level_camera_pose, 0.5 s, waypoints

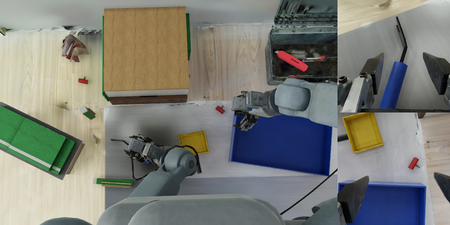R 226 1140 205, -35 94 2, 6 0 100, 84. L -154 1289 113, -65 72 26, 36 -1 93, 51. Camera 1330, 0 98 18, 100 0 0
R556785301465594502506500600084 L461822278435572526536499593051

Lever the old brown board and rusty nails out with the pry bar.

R556785301466594502506500600085 L463827276432570523533500595050
